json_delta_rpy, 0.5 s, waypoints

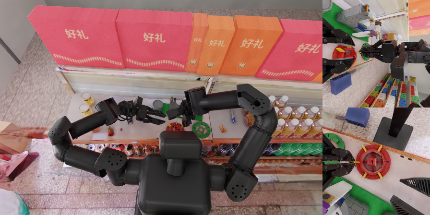R 360 -70 53, 0 0 -100, 92 40 0, 4. L 358 65 110, -2 -93 -37, -100 2 -1, 32. Camera -167 46 1088, 53 3 -85, 8 -100 1

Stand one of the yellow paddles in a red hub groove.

{"right": {"position": {"x": 0.0, "y": 0.0, "z": -10.0}, "rotation": {"roll": -0.2, "pitch": 0.2, "yaw": -0.2}, "grip": 0.00}, "left": {"position": {"x": -0.3, "y": 0.8, "z": -0.2}, "rotation": {"roll": 0.2, "pitch": -0.1, "yaw": 0.1}}}
